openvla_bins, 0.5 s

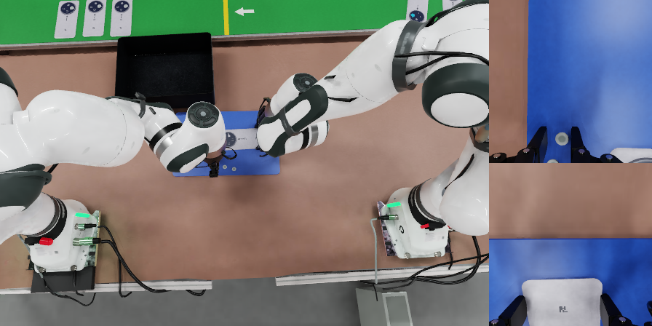R 47 -85 1100, -28 31 91, 5 95 -30, 73. L -97 5 1063, -2 32 95, -7 -95 32, 26. Camera 1029, 0 -31 -95

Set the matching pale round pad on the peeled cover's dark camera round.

128 128 128 128 128 128 169 128 128 128 128 128 128 73
